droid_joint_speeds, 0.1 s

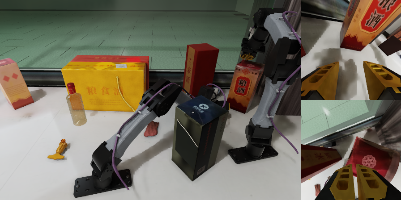R joints -22 92 110 -78 -4 12, 342 -435 298, 48 -12 -87, -50 -85 -16, 5. L joints -64 148 105 23 8 -27, 279 -321 56, 28 -90 -32, -78 -41 47, 51. Camera -433 238 619, 82 -19 -54, -22 -97 0

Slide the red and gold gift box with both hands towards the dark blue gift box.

[0.02, 0.05, 0.07, -0.10, 0.05, -1.22, 0.95, 0.00, 0.00, 0.00, 0.00, 0.00, 0.00, 0.46]
